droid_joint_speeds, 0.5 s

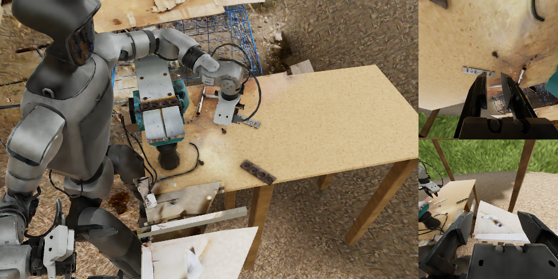R joints 15 -15 -72 -38 23 47 80, 168 -285 226, 90 36 -25, 36 -93 -5, 80. L joints -70 59 -68 13 17 28 -83, 311 228 92, -2 17 -98, -100 8 4, 23. Camera 394 -490 849, -12 62 -77, 98 18 -1

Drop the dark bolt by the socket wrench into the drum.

[0.00, 0.00, 0.00, 0.00, 0.00, 0.00, 0.00, 0.00, 0.06, -0.62, -0.09, 0.85, -0.14, 0.75, 0.24, 0.70]
